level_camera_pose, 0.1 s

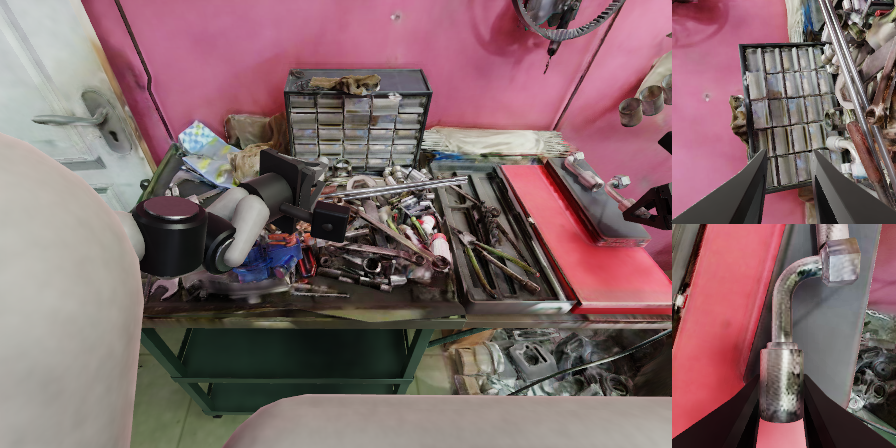R 515 388 409, -16 82 55, 98 5 21, 25. L -24 302 400, 57 25 78, -15 97 -20, 28. Base. Camera 505, 0 71 70, 100 0 0
R629597352484582555598505521025 L494575350557525578485597480028 B500500500

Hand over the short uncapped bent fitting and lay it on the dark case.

R631598353485581557597502522000 L494575350558525578485597480027
